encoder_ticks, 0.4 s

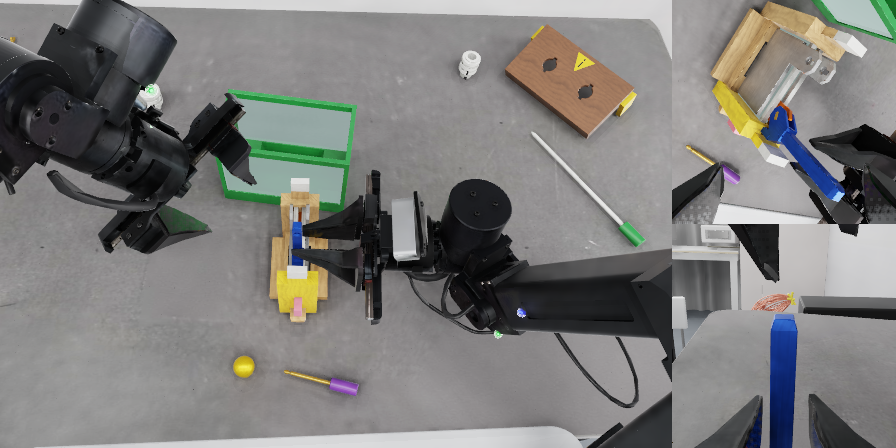R joints 29 97 32 63 -58 -7, 260 -1 161, 6 100 -1, 100 -6 3, 19. L joints -30 88 91 -68 19 -69, 271 75 231, 15 -47 -87, 52 -71 48, 63. Camera 1 4 704, 46 -7 -89, -4 -100 5
2377,3152,2413,2761,1386,1967,19,1709,3048,3084,1269,2265,1266,63

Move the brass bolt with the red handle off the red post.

2309,3078,2380,2710,1315,1958,19,1825,3103,3067,1331,2177,1470,32
